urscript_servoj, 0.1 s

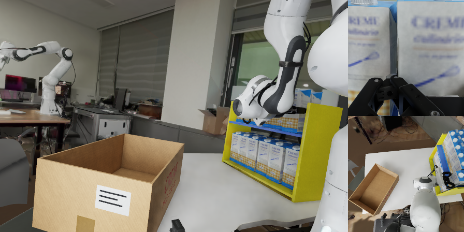R joints -3 18 -15 -131 -109 103 -32, 488 -409 397, 8 -99 8, -100 -8 3, 68. Camera -176 382 359, 96 -29 -7, -28 -95 12
servoj([-0.0594, 0.3069, -0.2693, -2.2790, -1.8997, 1.7916, -0.5506])
rq_move(57)

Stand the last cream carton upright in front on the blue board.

servoj([-0.0639, 0.3513, -0.2632, -2.2701, -1.8934, 1.7924, -0.5014])
rq_move(1)
